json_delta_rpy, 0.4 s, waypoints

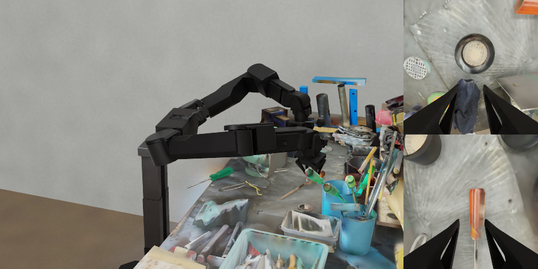R 665 -108 33, 14 25 -96, 85 -53 -1, 47. L 619 103 83, 12 -6 -99, -51 -86 -1, 47. Base. Camera 639 -1829 800, -21 91 -34, 97 23 0

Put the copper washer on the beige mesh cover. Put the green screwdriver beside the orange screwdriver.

{"right": {"position": {"x": 0.7, "y": -0.2, "z": 2.6}, "rotation": {"roll": 0.2, "pitch": 0.0, "yaw": -0.3}, "grip": 0.48}, "left": {"position": {"x": -1.2, "y": 1.5, "z": -0.6}, "grip": 0.43}}
